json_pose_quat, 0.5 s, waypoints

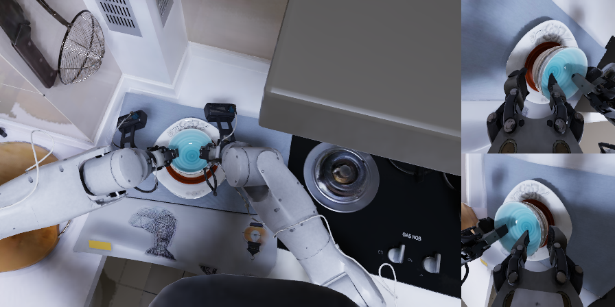R 488 105 87, 38 46 -81, 28 -89 -37, 37. L 461 211 87, 47 -22 -86, 27 -89 37, 38. Camera 193 15 957, 32 4 -95, 12 -99 0
{"right": {"position": [0.488, 0.105, 0.087], "rotation": [0.220, -0.945, -0.095, -0.222], "gripper": 0.037}, "left": {"position": [0.461, 0.211, 0.087], "rotation": [0.155, 0.947, 0.180, 0.218], "gripper": 0.038}}

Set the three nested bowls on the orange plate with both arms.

{"right": {"position": [0.498, 0.075, 0.148], "rotation": [0.283, -0.932, -0.076, -0.211], "gripper": 0.038}, "left": {"position": [0.449, 0.239, 0.146], "rotation": [0.221, 0.931, 0.189, 0.219]}}
